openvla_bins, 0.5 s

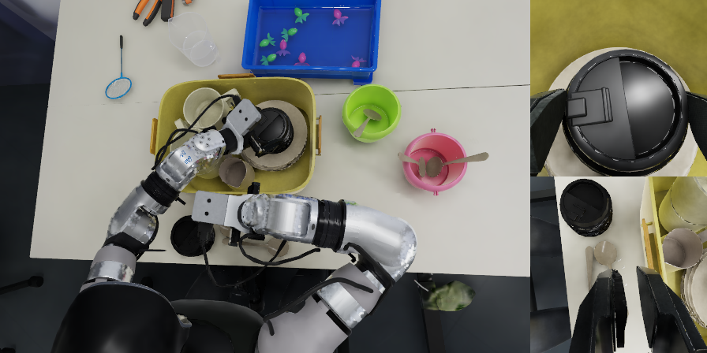R -63 68 702, -42 8 91, 12 -98 14, 17. L 7 -107 811, 74 -35 57, 57 77 -27, 78. Camera 874, -18 -16 -97

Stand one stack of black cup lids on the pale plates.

128 128 128 128 128 128 54 128 128 128 128 129 127 255
